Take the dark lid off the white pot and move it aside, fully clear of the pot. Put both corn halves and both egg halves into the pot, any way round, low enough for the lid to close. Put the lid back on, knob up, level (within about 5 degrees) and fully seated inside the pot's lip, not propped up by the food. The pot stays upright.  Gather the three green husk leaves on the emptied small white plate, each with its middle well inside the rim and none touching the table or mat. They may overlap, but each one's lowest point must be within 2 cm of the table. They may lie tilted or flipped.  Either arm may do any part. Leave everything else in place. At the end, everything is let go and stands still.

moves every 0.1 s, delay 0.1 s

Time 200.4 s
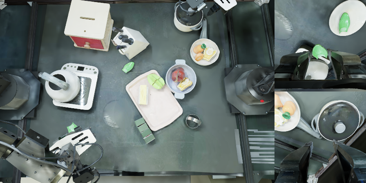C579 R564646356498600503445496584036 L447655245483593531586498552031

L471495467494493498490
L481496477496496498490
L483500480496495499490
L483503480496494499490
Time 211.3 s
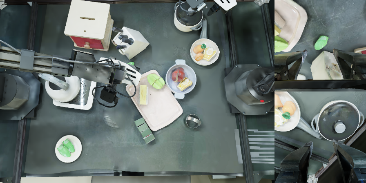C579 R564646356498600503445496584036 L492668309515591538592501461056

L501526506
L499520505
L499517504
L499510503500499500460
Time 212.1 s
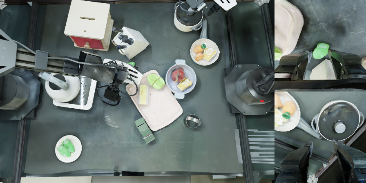C579 R564646356498600503445496584036 L494676311516591538592500460032

L497503500500499501486
L498488496499497500490
L499473492498495500490
L495466481497493499490
L492464472496492497490
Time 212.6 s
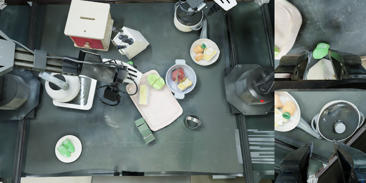C579 R564646356498600503445496584036 L492674311512592537594502465032

L487471465496493496490
L484475464496493497490
L480479465497494498490
L479481466497494499490
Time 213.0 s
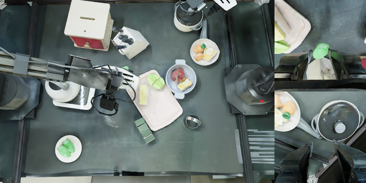C579 R564646356498600503445496584036 L488665301511593535597498474032

L478483466497494499490
L478484466497494499490
L477485466497494498490
L477485466497494499490
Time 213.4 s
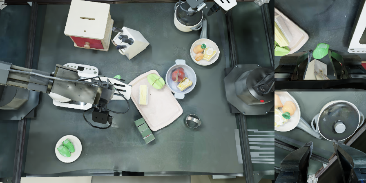C579 R564646356498600503445496584036 L481660290509594533598497482032

L477486466497493499490
L475487466497493499490
L475488466497493499490
L475489466497493499490
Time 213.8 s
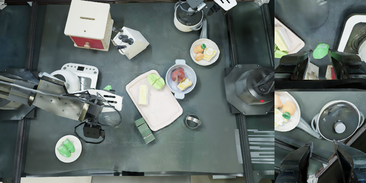C579 R564646356498600503445496584036 L473656279507595531599495491032

L475490467497493500490
L475491467497492500490
L475492467497492500490
L475492466497492499490
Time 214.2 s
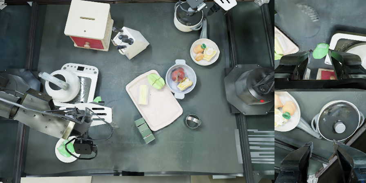C579 R564646356498600503445496584036 L466653268505596529600495501032

L473494467496489500490
L473495466495487500490
L472497467495485500490
L473498467496485500490
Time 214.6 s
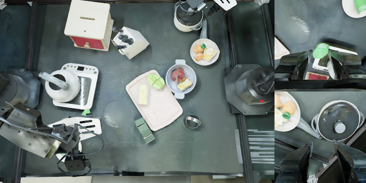C579 R564646356498600503445496584036 L457652256501597525598495517032

L473499467496485501490
L473499467495485501490
L473501467495485501490
L474502468496487500490
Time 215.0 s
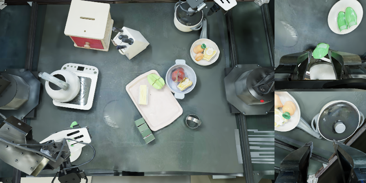C579 R564646356498600503445496584036 L448652246495598521593497536032

L483501478498492500490
L483504481498493501490
L484508482498492501490
L484510483498491501490
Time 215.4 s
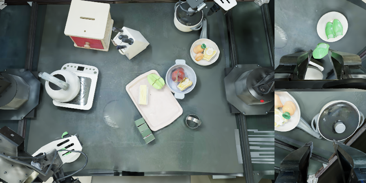C579 R564646356498600503445496584036 L442652238493598517588498548032

L487508487499495501490
L490510491500496502490
L492512494500496502490
L493512494500496501490
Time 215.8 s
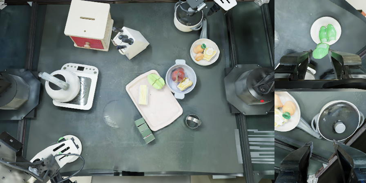C579 R564646356498600503445496584036 L439655234491598515584500554032

L493511494500496501490
L493511495500497501490
L494510495500497501490
L493511496500497502490
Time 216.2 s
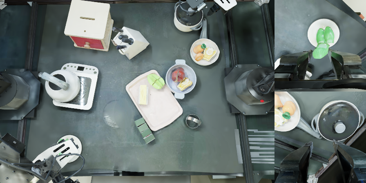C579 R564646356498600503445496584036 L438658232490598514581500558032

L494509496
L495506497
L496504498
L496503499
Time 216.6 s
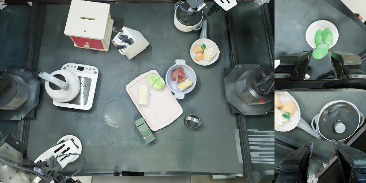C579 R564646356498600503445496584036 L438660232489598513580501560032

L496503499
L496503499
L497503499
L496503499
L496503499
L497503499
L496503499
L496503499
L497503499
L497502499
L496502499
L497502499
L496502499
L496502499
L496502498
L495512498
L494522497
L493527497
L494526498
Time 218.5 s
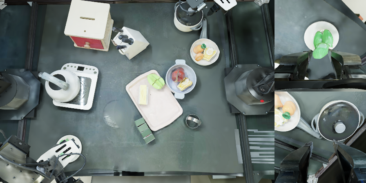C579 R564646356498600503445496584036 L437664231489598513580501560031

L495522499
L496518499
L496511499501500501514
L496507499501500501514
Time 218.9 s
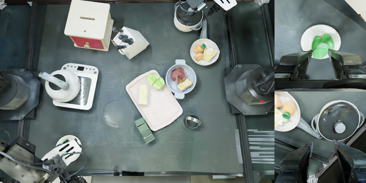C579 R564646356498600503445496584036 L437670231489598513580501560033

L495504499501500501510
L496503499
L496503499
L496503499
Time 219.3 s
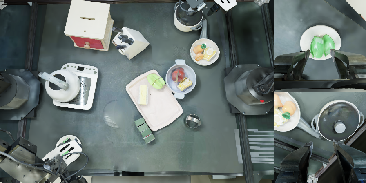C579 R564646356498600503445496584036 L437671231488598514580501560043

L497485498
L497468495
L490452486
L482445478
L477446475
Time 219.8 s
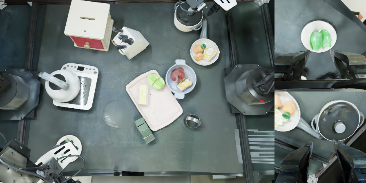C579 R564646356498600503445496584036 L435661230487598515579501561043

L477448474
L485466482
L493482490
L499492495
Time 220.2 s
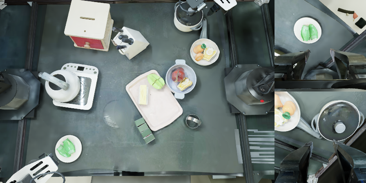C579 R564646356498600503445496584036 L428648223487598516580501560043

L501494496498499498500
L500494496
L500495497
L500495497
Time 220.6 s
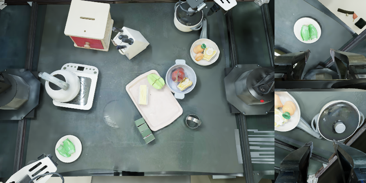C579 R564646356498600503445496584036 L428647223487598516580501560043

L500496496
L500496496
L500495496
L499496497
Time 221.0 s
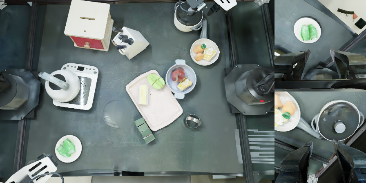C579 R564646356498600503445496584036 L428647223487598515580501560043

L500495497
L499496497
L500496497
L500496496
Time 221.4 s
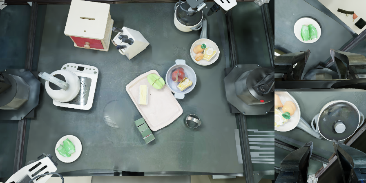C579 R564646356498600503445496584036 L428647223487598515580501560043

L500496497
L500496497
L500495497
L499496497
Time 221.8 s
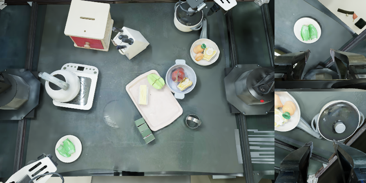C579 R564646356498600503445496584036 L428647223487598515580501560043

L499496497
L500496497
L500496497
L500496497
L500496497
L499496497
L499496497
done
